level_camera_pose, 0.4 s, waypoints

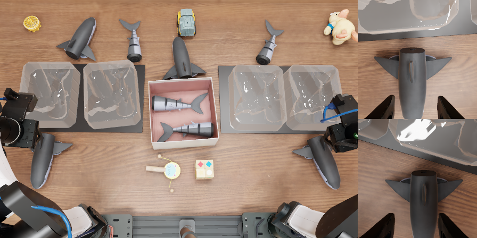R 420 767 200, -6 99 15, 96 2 28, 39. L -374 766 200, 3 99 16, 100 -1 -8, 39. Camera 907, 1 95 31, 100 -1 0
R605692300494599515596502528039 L406692300503599516600499492039

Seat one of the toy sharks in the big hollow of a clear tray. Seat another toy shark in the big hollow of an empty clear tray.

R608709300496599511596501528038 L404709301502599512600499493038
